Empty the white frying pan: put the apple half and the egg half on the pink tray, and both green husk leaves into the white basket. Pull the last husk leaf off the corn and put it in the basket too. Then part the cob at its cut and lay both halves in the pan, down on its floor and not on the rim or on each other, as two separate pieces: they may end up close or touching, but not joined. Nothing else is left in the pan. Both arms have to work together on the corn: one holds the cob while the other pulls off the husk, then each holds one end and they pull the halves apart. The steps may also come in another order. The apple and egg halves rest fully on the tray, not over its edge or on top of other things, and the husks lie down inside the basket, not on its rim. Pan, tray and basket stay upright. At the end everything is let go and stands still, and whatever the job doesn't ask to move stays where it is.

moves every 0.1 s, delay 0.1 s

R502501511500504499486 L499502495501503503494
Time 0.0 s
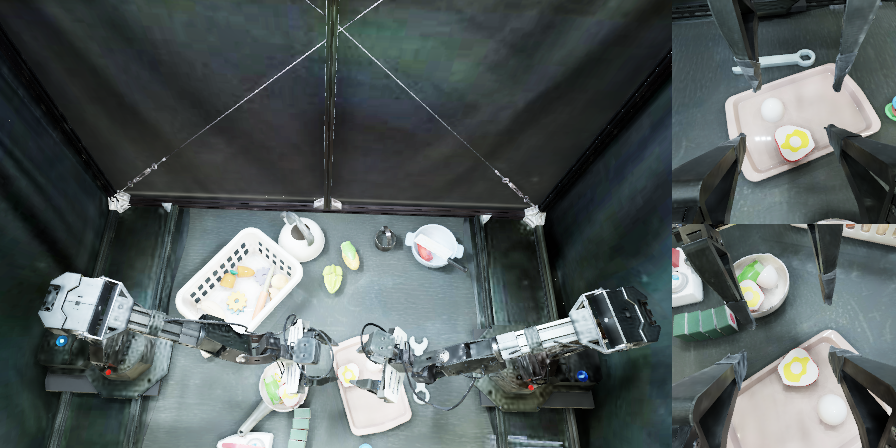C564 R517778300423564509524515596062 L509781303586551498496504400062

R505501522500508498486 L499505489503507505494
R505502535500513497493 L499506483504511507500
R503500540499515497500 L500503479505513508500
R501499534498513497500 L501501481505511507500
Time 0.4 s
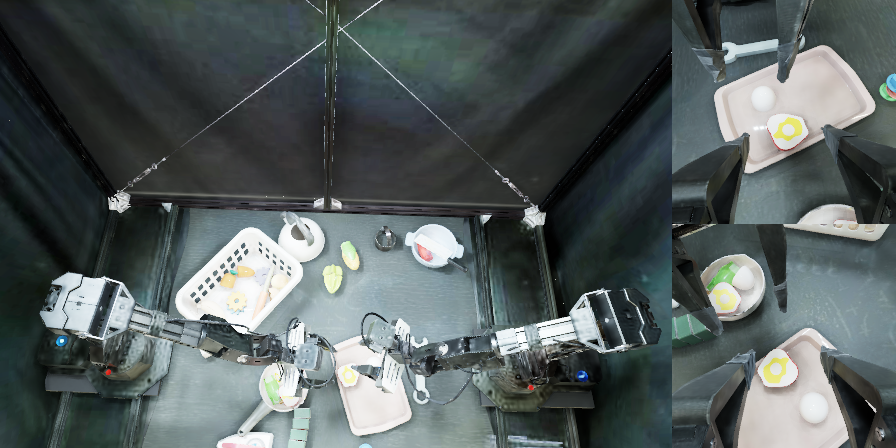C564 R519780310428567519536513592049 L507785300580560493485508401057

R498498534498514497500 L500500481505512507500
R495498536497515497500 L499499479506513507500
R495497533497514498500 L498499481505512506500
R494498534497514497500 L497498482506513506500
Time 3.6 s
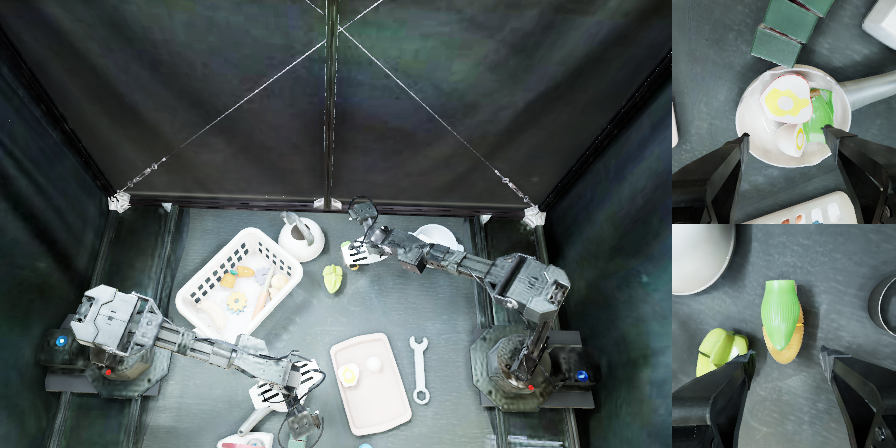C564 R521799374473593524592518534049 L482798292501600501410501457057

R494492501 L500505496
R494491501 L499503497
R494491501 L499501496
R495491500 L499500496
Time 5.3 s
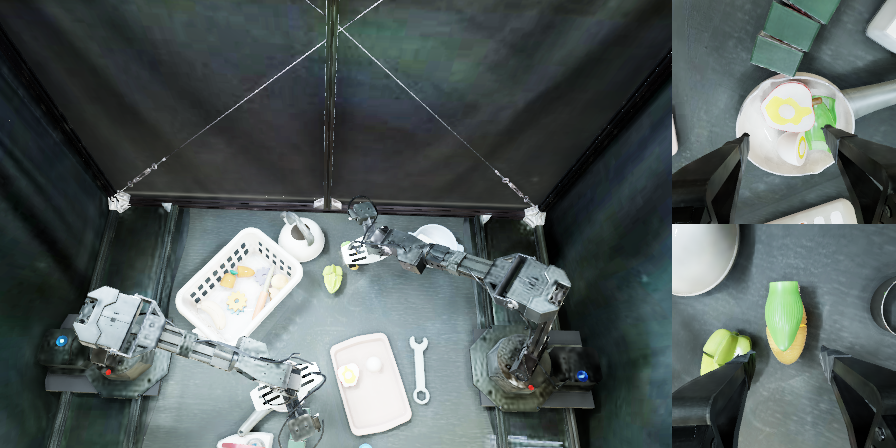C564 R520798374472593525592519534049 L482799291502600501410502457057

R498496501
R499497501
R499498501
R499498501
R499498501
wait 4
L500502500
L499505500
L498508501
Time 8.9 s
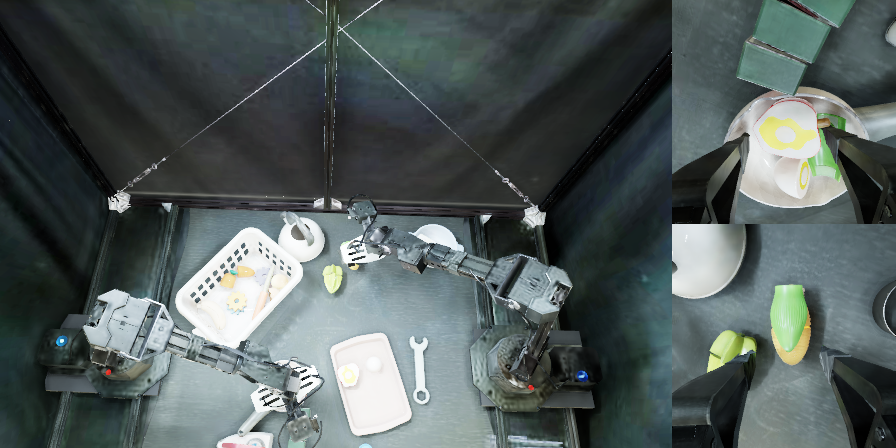C564 R519797374471592525592520534049 L481809291502600501410502457057

hold
hold
hold
L500500500500500500474
L500501500500500500474
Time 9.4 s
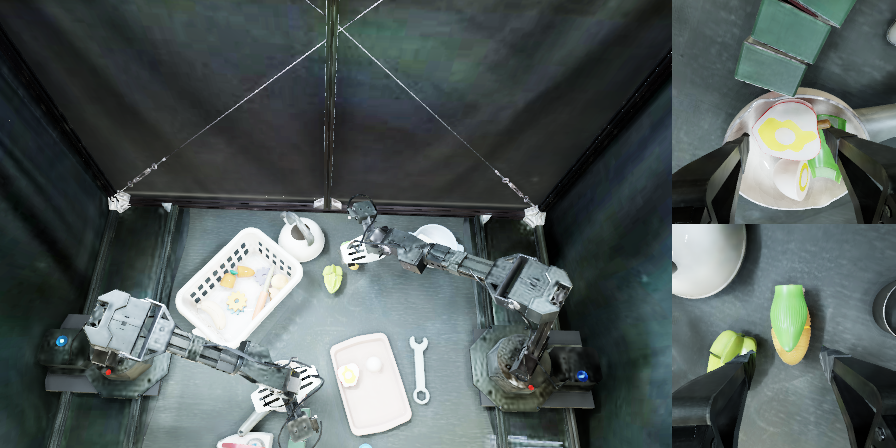C564 R519797374471592525592520534049 L481810291502600501410502457049

L500501500500500500483
L500500501500500500485
L500500501500500500485
L500501500500500500485
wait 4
L500488501
L500475500
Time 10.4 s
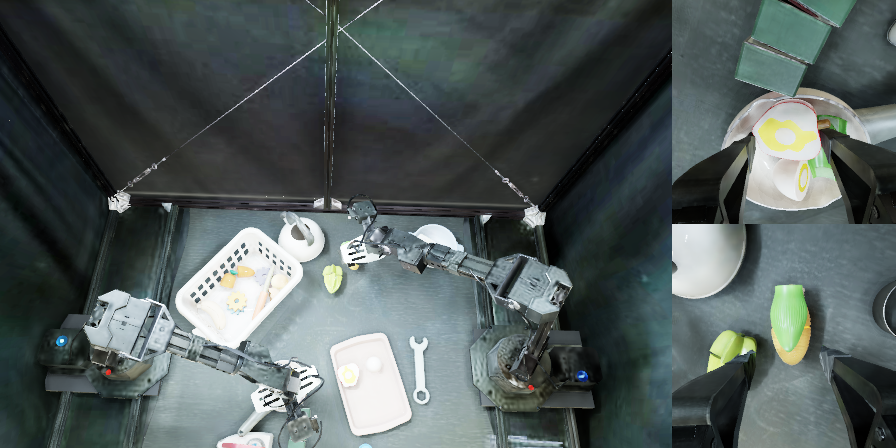C564 R519797374471592525592520534049 L481810291501600501410502457047

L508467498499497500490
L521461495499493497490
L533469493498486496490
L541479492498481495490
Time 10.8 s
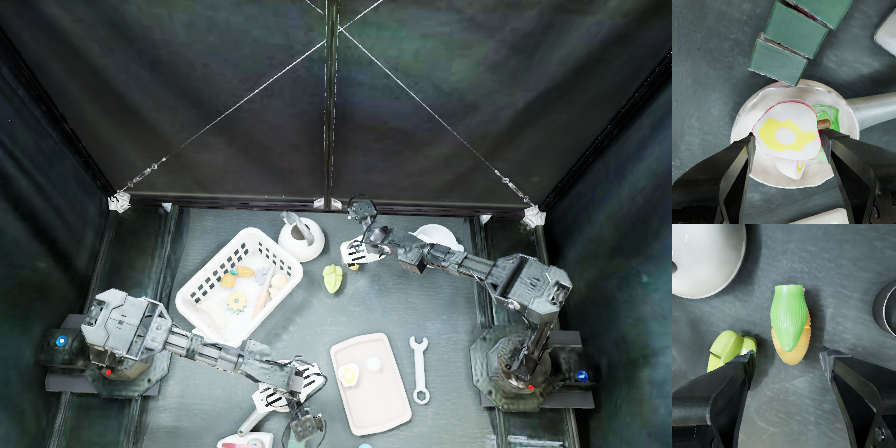C564 R519797374471592525592520534049 L484801290501600501413501450044

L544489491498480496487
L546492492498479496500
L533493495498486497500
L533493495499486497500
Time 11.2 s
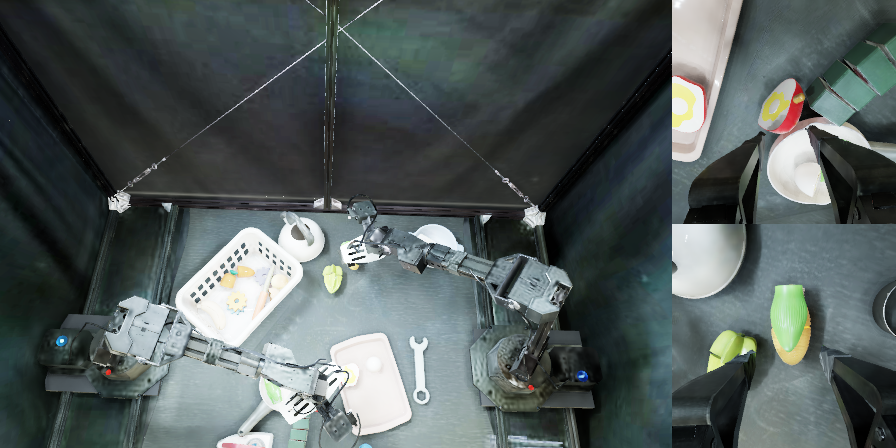C564 R519797374471592525592520534049 L497800287503600499427502432031

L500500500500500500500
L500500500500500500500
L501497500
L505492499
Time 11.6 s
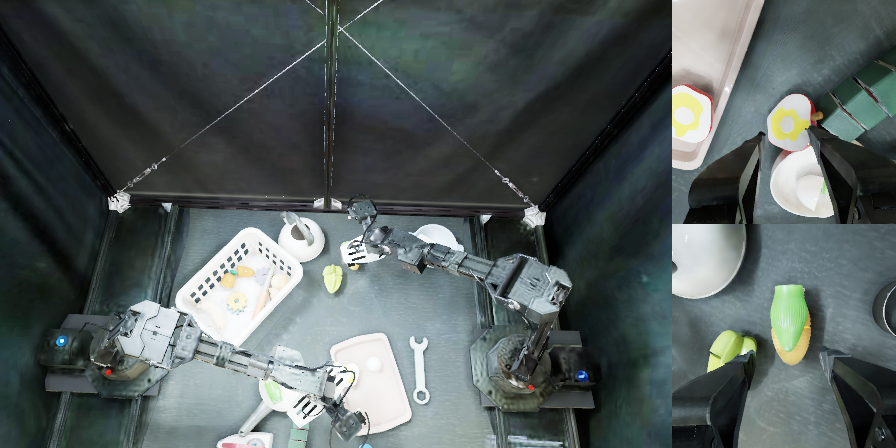C564 R519797374471592525592520534049 L498802287502600499429501429031

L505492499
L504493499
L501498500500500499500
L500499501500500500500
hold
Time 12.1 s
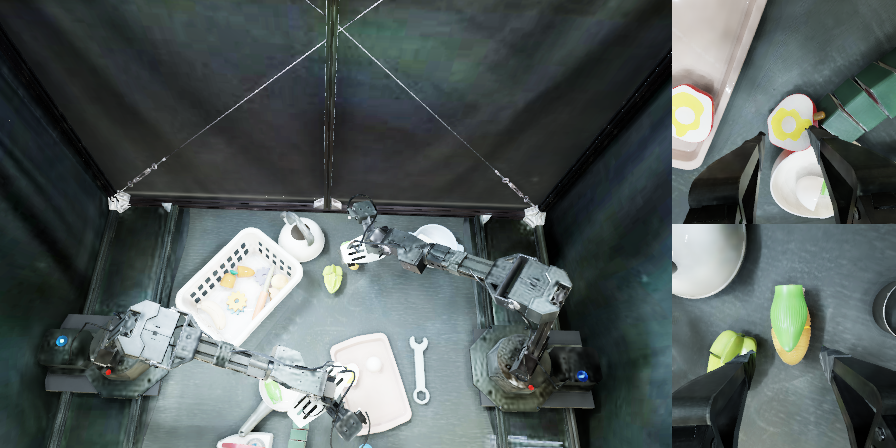C564 R519797374471592525592520534049 L499802287502600499429501429031

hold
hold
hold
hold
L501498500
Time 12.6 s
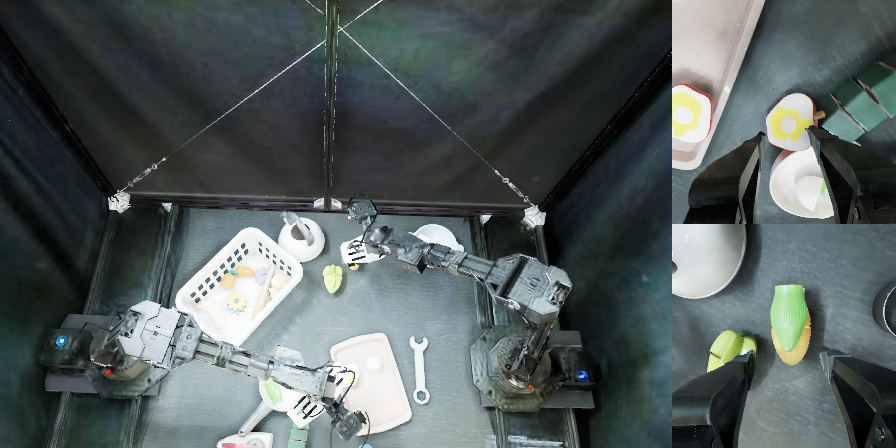C564 R519797374471592525592520534049 L498802287501600499430501429031

L501498500
L501498500
L501498500
L501498500
L501498500
L501498500
L501498500
L501498500
L502498500
L502498500
hold
L502498500
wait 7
L500498499500496500531
L499498499500493500531
L499496500500486500519
L499495500500482500500
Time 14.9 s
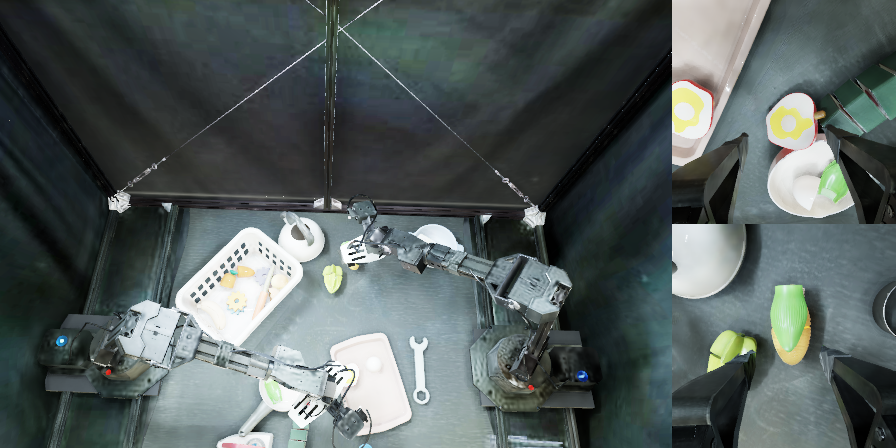C564 R519797374471592525592520534049 L498802287501600499434500425060

L499494500500480500500
L499493500500480500500
L499493500500480500500
L499493500501479500500
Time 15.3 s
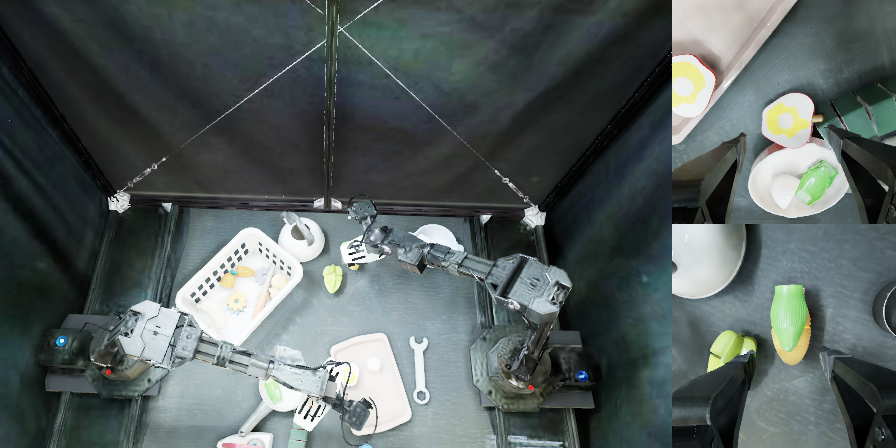C564 R519797374471592525592520534049 L498801287500600500454500411061

L500495500501479499500
L500496500501479499500
L500497501500479499500
L500497500500479500500
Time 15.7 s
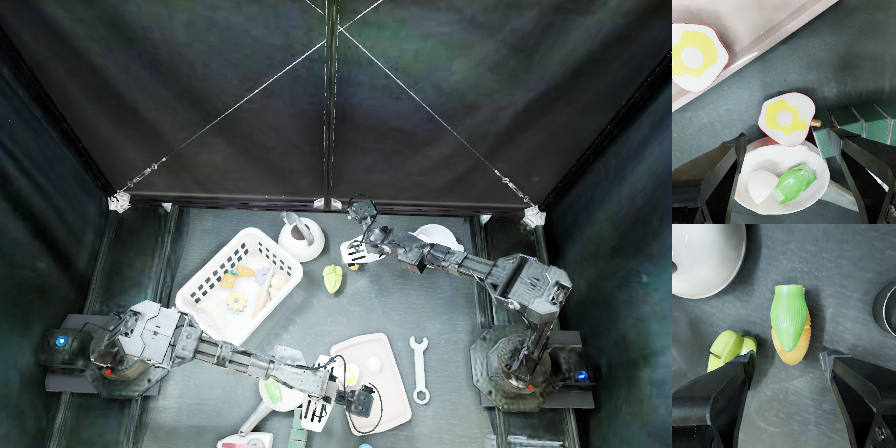C564 R519797374471592525592520534049 L497800287500600500483500402061

L500498500500480500500
L500499500500481500500
L500500500500484500500
L500500501500487500500
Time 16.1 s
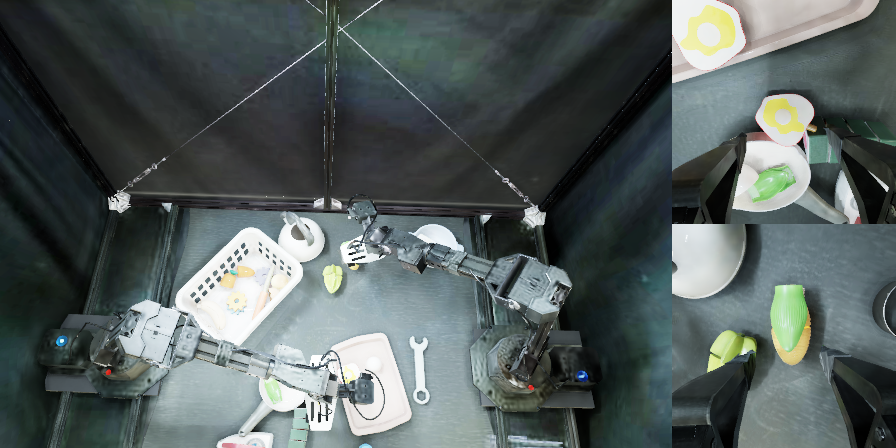C564 R519797374471592525592520534049 L497800287500600500506500400061

L499501501501491500500
L499501501501494500500
L499501501501497500500
hold
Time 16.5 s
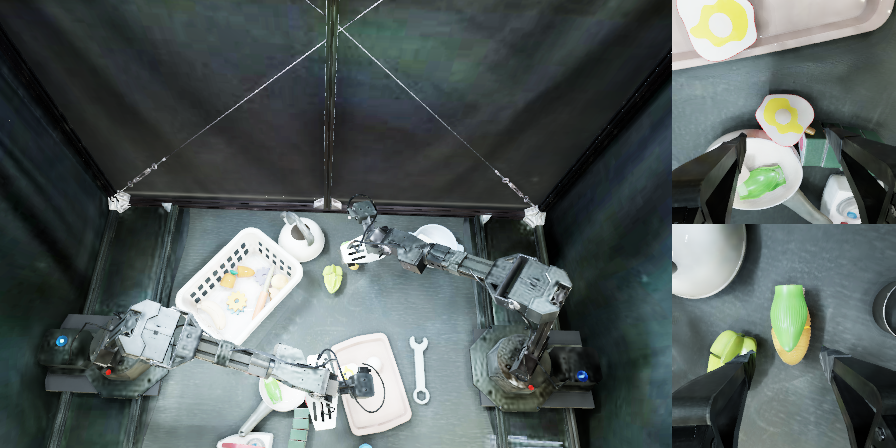C564 R519797374471592525592520534049 L497800287500600500514500401061

L499502500
hold
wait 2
L500502500500500504500
L500504500500502509500
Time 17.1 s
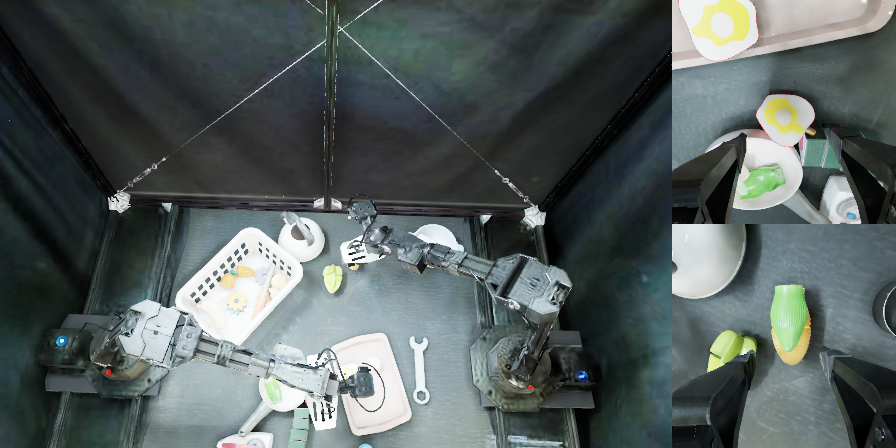C564 R519797374471592525592520534049 L498799287500600500515500401061

L500508500501503515500
L500510500501505519500
L500508501501504515500
L500508502501504516500
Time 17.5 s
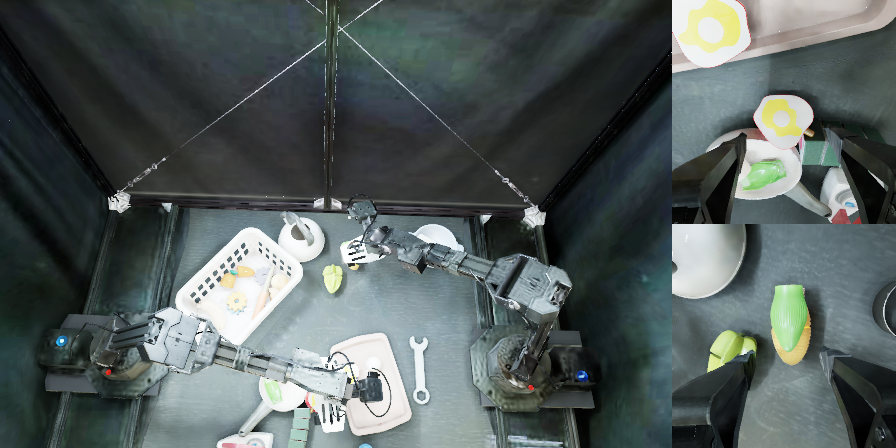C564 R519797374471592525592520534049 L498801286484599502510504401061

L501508501501504519500
L499506502501503515500
L497507501500502509500
L497507501500501504500
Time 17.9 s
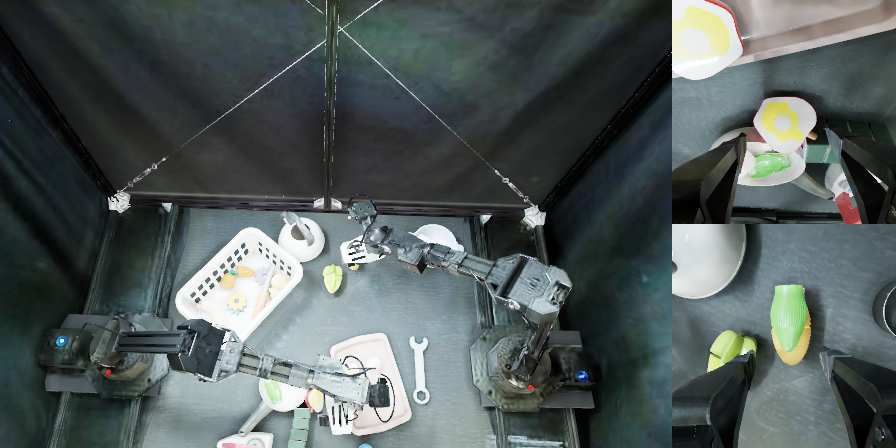C564 R519797374471592525592520534049 L498803286467594504505506400061

L497509501500501504500
L496510501499501504500
L496510501500501505500
L497509502500501504500
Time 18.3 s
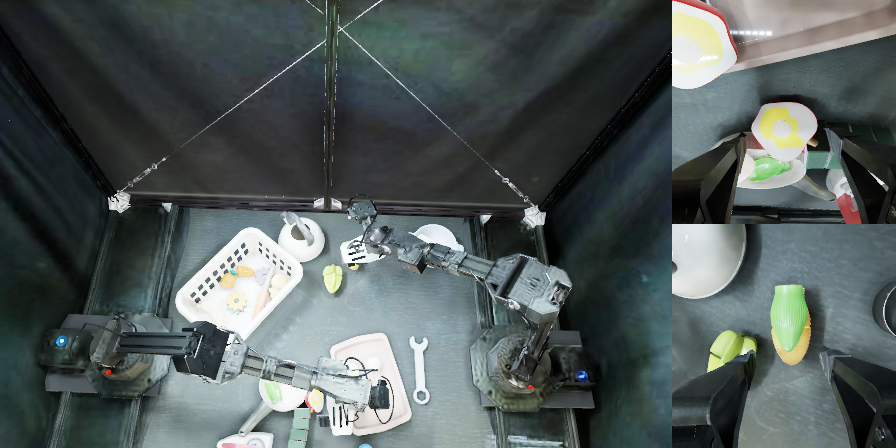C564 R519797374471592525592520534049 L498806286464593505504507400061

L496509502500501503500
L496510502
L495511502
L493512502
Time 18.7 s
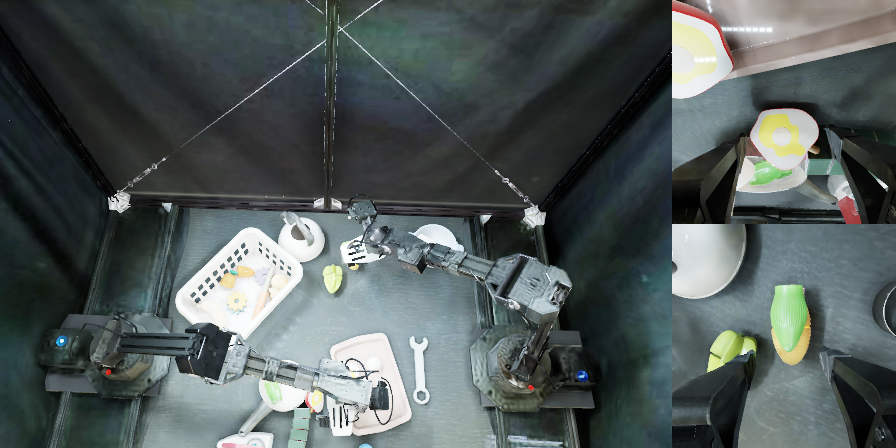C564 R519797374471592525592520534049 L497808286463593505504507400061

L493510502
L494507502
L495504502
L496502502
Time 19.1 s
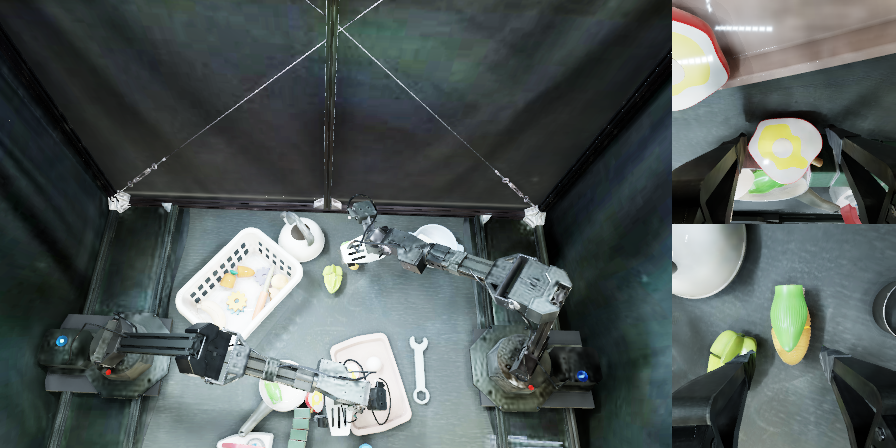C564 R519797374471592525592520534049 L497811286462592505504507400061

L496501502
L496501502
L496500501
L497500502
L497500502
L497500501
L497500501
L496500502
L497500501
L497500502
L497500502
L497500502
L497500501
L497500502
L498500501
L498500501
L498500501
L498500501
L498500501
L498500501
L498500501
L498500501
L497500501500500501479
L498500501500500501479
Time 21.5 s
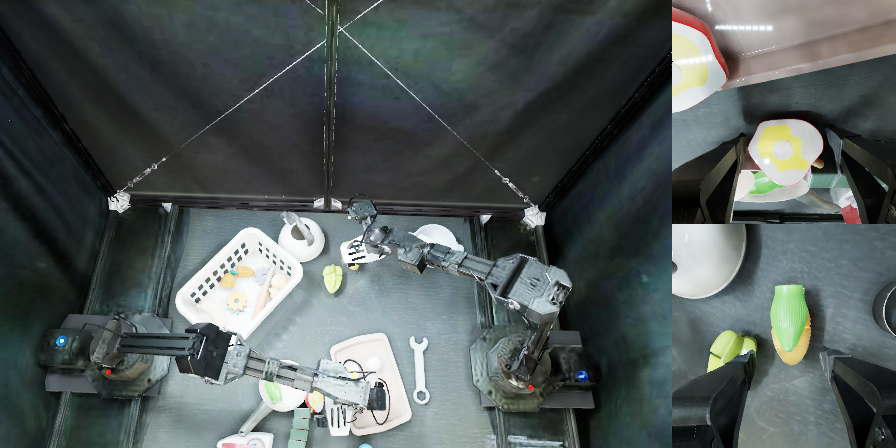C564 R519797374471592525592520534049 L496811287462592505503507400053

L497500501500500501487
L498500501500500501490
L498500501500500501491
L498500501500500501491
L498500501
L498500501
L498500501
L498500501
L498500501
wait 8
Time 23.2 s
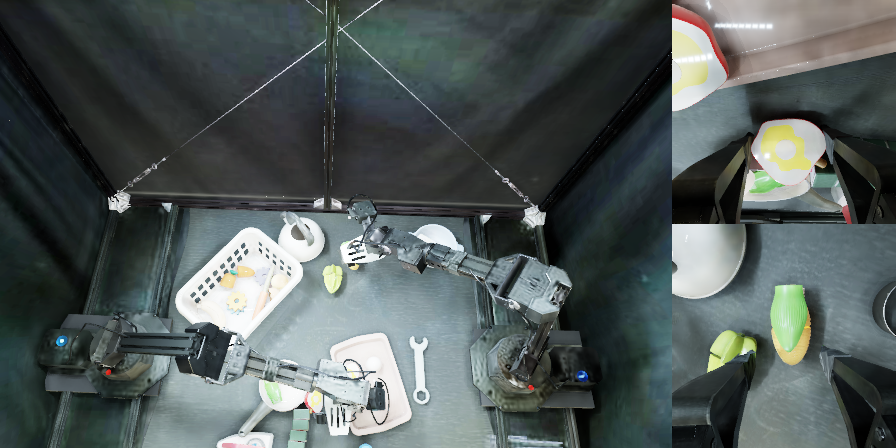C564 R519797374471592525592520534049 L496811287461592505503507400050

hold
L502488500500499498490
L506477500500499495490
L513470498500498491490
L520468497501497488490
L527475495501496483490
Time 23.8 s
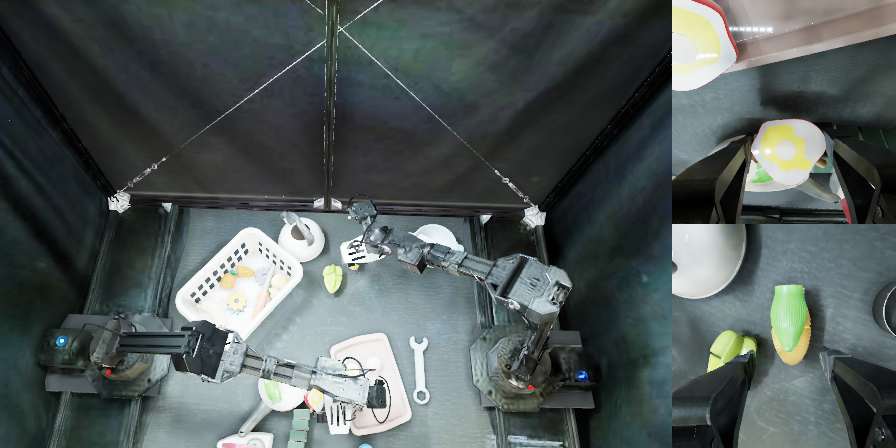C564 R519797374471592525592520534049 L497806287464593505504507400050

L532482494501495478490
L536487492501494475490
L535491491502494475490
L535493489502495476490
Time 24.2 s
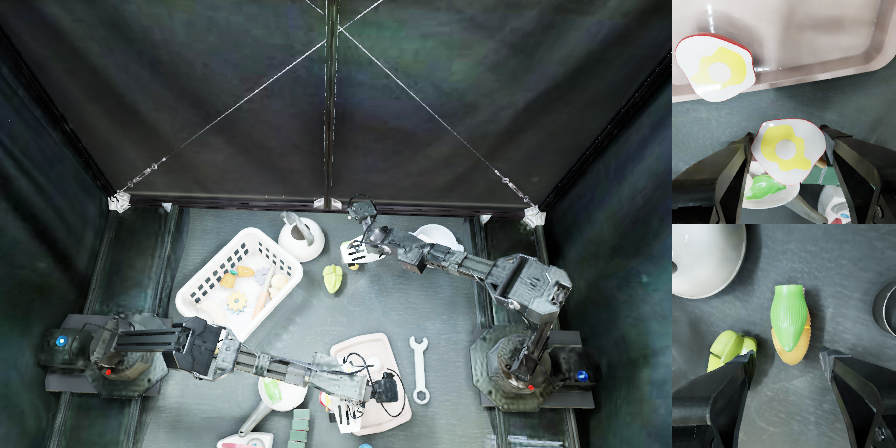C564 R519797374471592525592520534049 L508802287489599505515507401050

L535493488502496476490
L535493488502496476490
L535492489502496476490
L531493489501496477490
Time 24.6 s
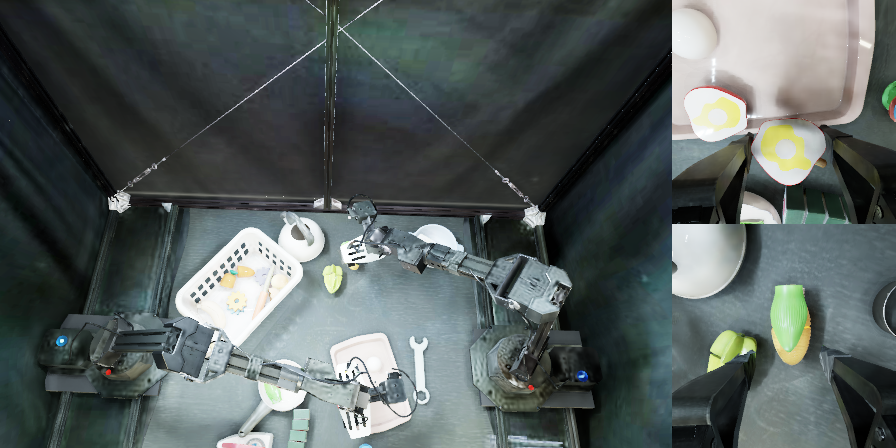C564 R519797374471592525592520534049 L518802285512599508522505402050

L527494490501497479490
L522496491501498484490
L518499491501499488490
L512502492500500492490
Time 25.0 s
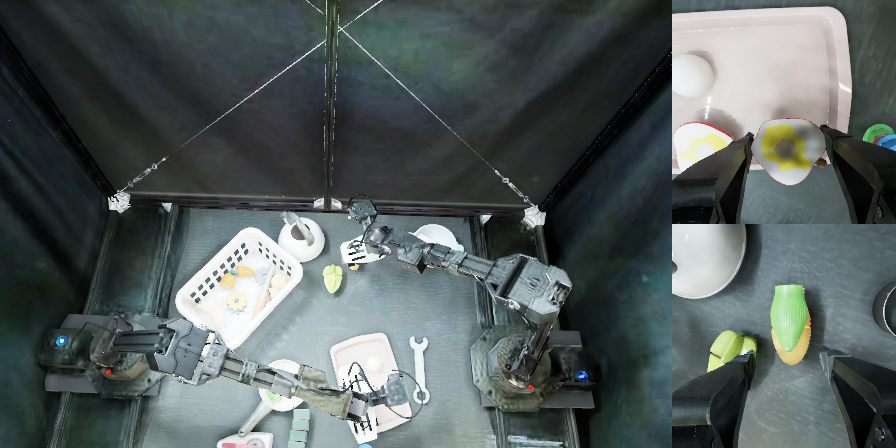C564 R519797374471592525592520534049 L526803283532594510528501404050

L508506493500501495490
L505509494
L504508494
L502511494
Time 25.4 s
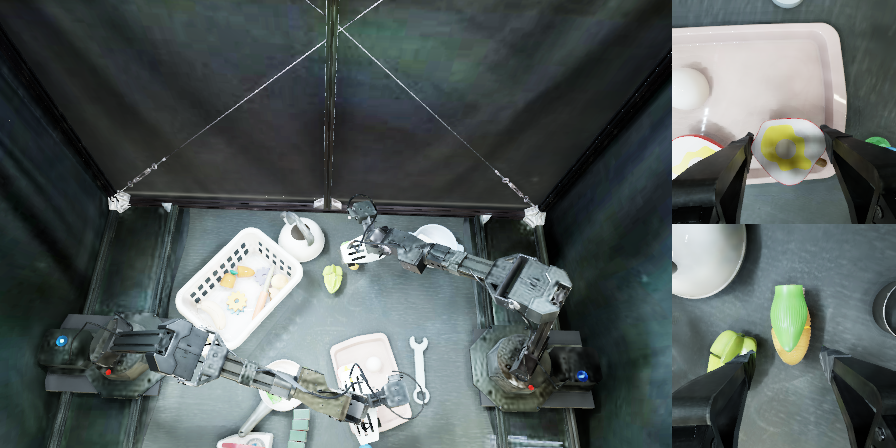C564 R519797374471592525592520534049 L528804283536593510527500404050

L502513494
L502514494
L501513494
L501510494
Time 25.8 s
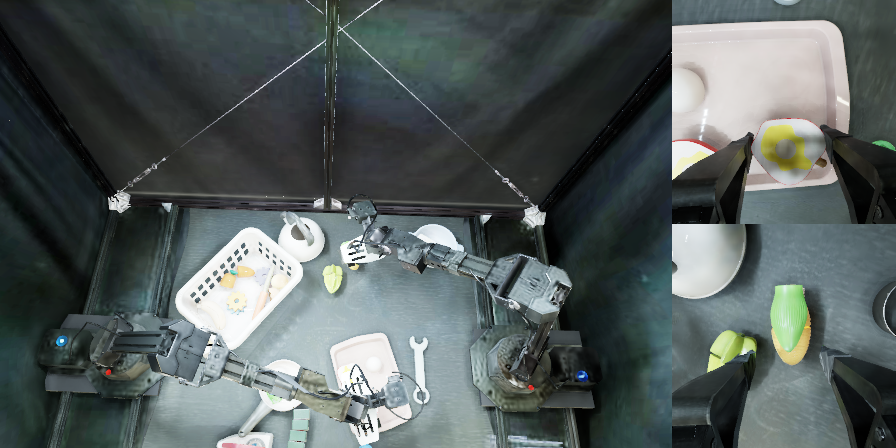C564 R519797374471592525592520534049 L528807283536593510527500404050

L501507494
L501505494
L501504494
L502505494
L502504494
L502505494
L502504494
L502504494
L502504494
L502504494
L502504494
L502504494
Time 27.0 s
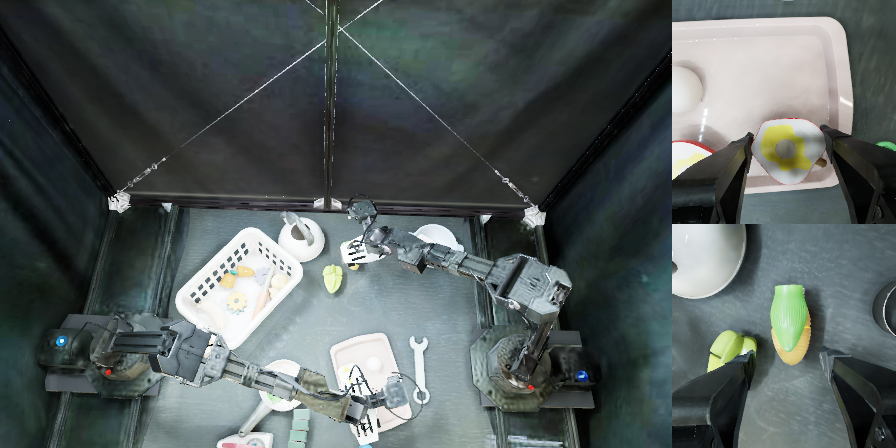C564 R519797374471592525592520534049 L528808283536593510527500404050

L502502495
L502500496
L502500497
L502499497
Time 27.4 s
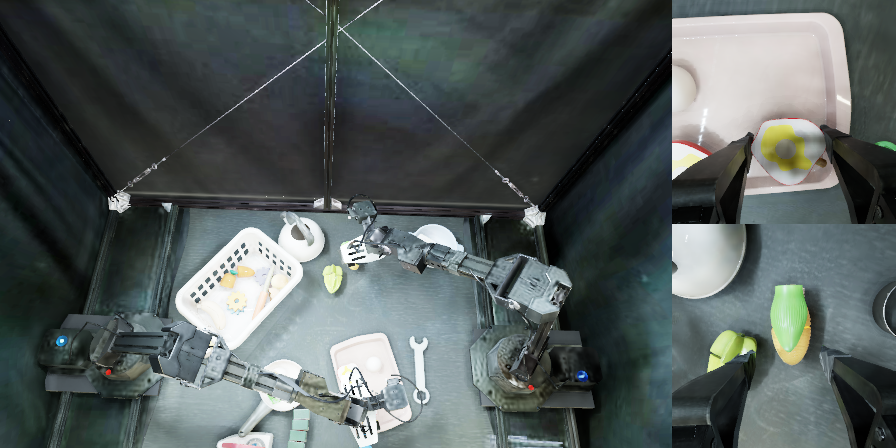C564 R519797374471592525592520534049 L528809282536593510527500404050

L502499498
L502500498
L502499497
L502499497
L502499497
L502500498
L502499498
L502499498
L502499497500500499514
L502499498500500500512
L502499497500500500508
L503499498
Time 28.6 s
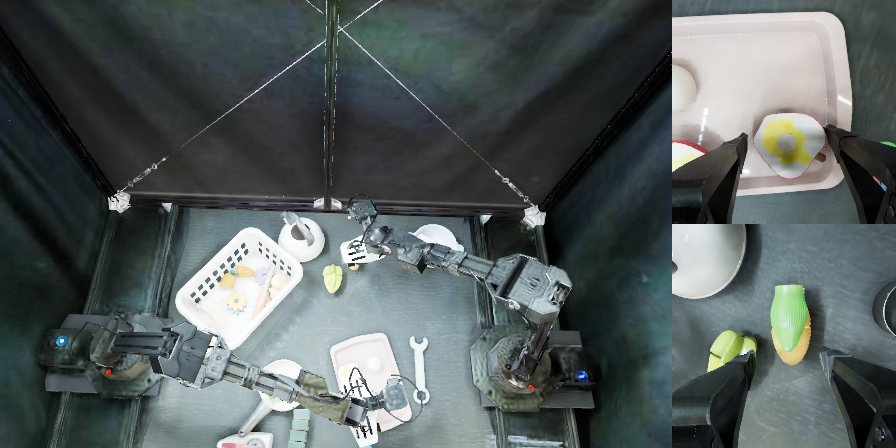C564 R519797374471592525592520534049 L528809282535593511527501404060

L503497497
L503497497
R499506499501499497500 L503485497
R500512498502499493500 L503473497
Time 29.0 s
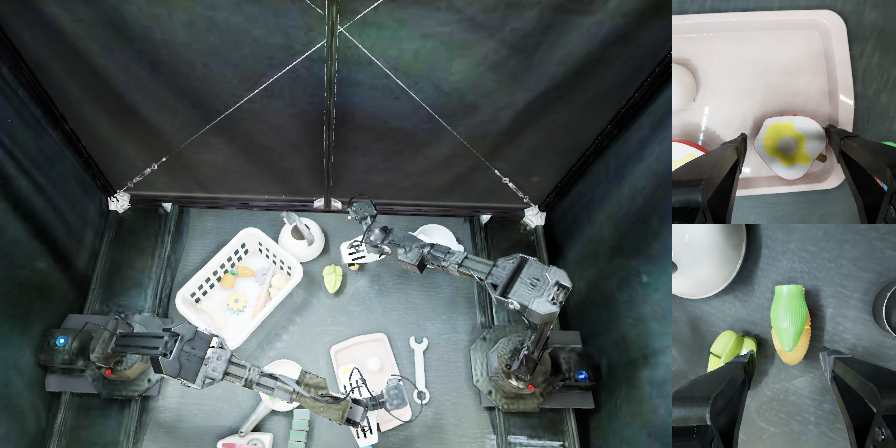C564 R519797374471592526592519534049 L528809282534593511527501404061

R499515497503498492500 L495464500500499500500
R497516496503497492500 L486456502500498502500
R497513499502498495500 L476461505501496504500
R498512501501499497500 L467474508502494507500
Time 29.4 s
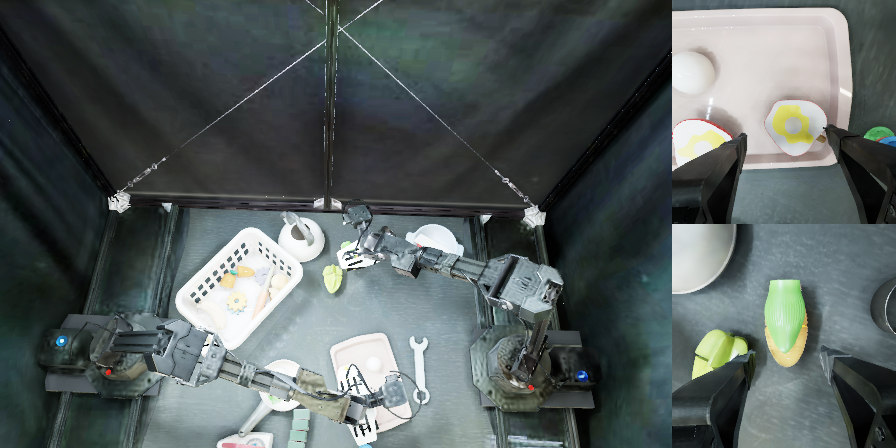C564 R519801373479594528593510536049 L523800284529595513530504405061

R498511501 L461484509502493508500
R497510501 L459487510503493509500
R496510500 L459488511503493509500
R497511501 L459488511503493509500
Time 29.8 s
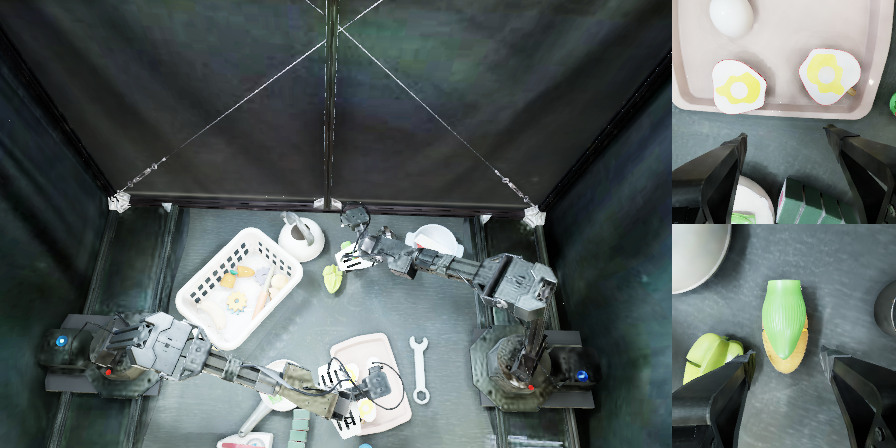C564 R519804374479594528593509536049 L509798288516597518538511408061

R497511501 L459489511503493509500
R497511501 L459489511503493510500
R498511501 L459490511503493510500
R498511501 L458491511503492510500
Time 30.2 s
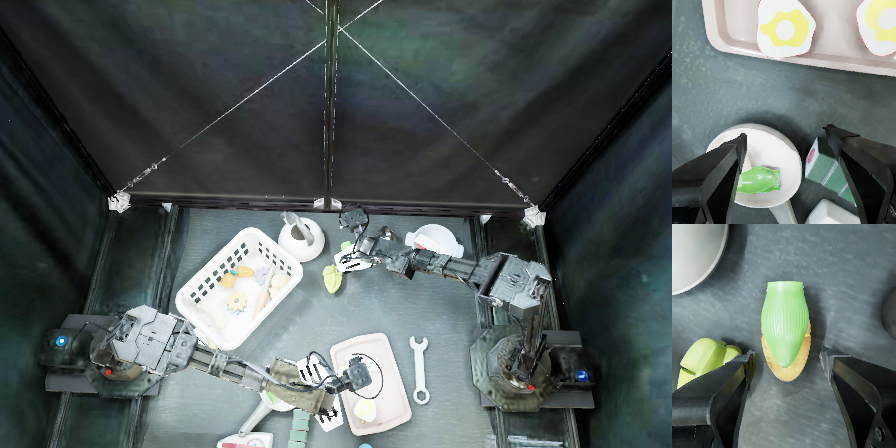C564 R518807374479594528593510536049 L494796292501597523544520412061

R499511501 L461492510502493509500
R499510500 L466493509502494508500
R499509499 L474494508502495506500
R500506500 L480499507501495505500
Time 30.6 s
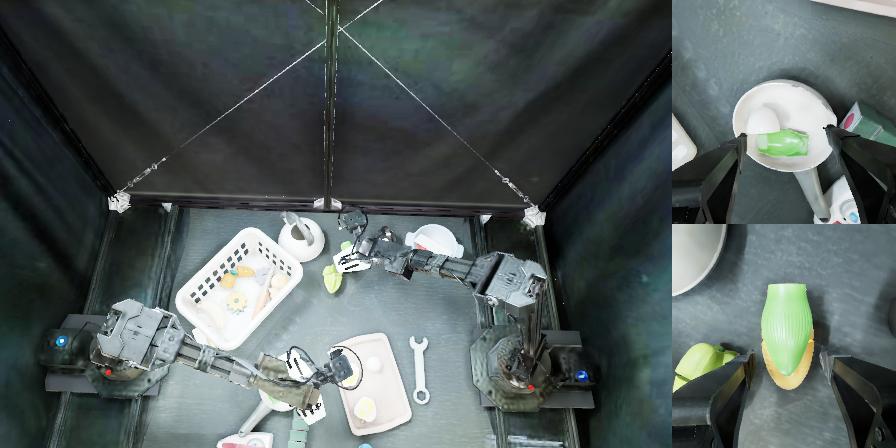C564 R518809375479594528593510537049 L483794295491596525547527416061

R500505500 L484503506501496504500
R500505500 L487505505501497503500
R500504500 L489504505501497502500
R500503499 L492502504
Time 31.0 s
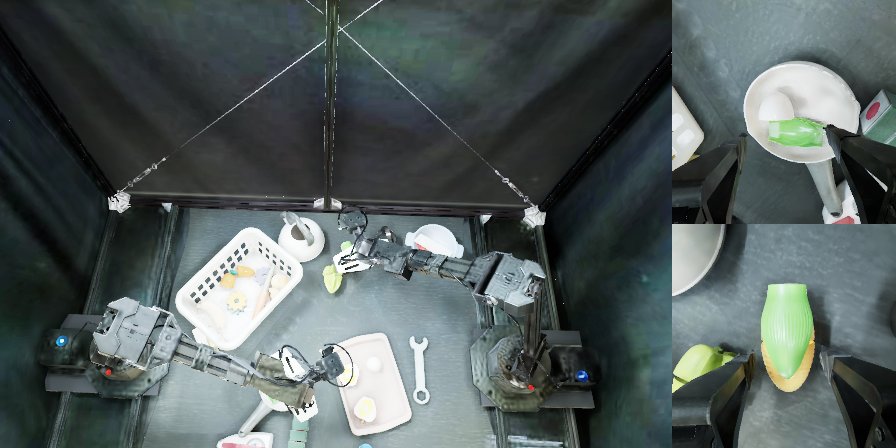C564 R518809375479594528593510536049 L478796296484595527548531418061

R500503499 L495503503
R500504500 L498505502
R500503500 L499505502
R500503499 L499507502
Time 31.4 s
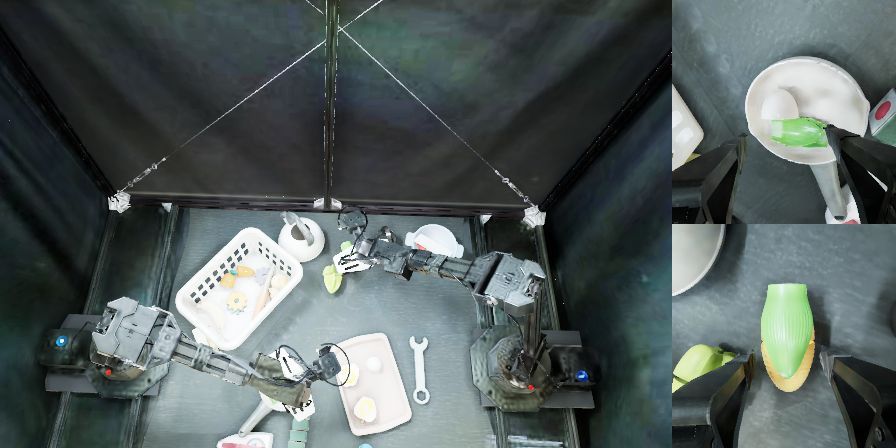C564 R518809375479594528593510536049 L477798297485595526548531418061

R500503499 L499506503
R500503499 L499504503
R500503499 L498503503
R500503499 L498503503
